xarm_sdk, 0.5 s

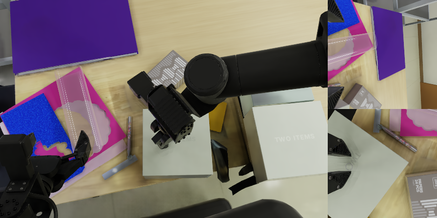R 323 -39 131, -1 0 -100, 43 -90 0, 28. L 364 214 248, 79 -15 -59, -17 -99 2, 108. Camera 154 17 880, 32 -7 -94, -21 -98 0
right.set_servo_cartesian([322.7, -39.2, 131.3, -180.0, 0.4, 25.4])
right.set_gripper_position(223)
left.set_servo_cartesian([364.5, 214.5, 248.2, 177.8, -53.6, -7.8])
left.set_gripper_position(850)

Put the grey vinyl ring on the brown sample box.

right.set_servo_cartesian([323.9, -40.0, 122.5, -180.2, 0.3, 25.4])
right.set_gripper_position(216)
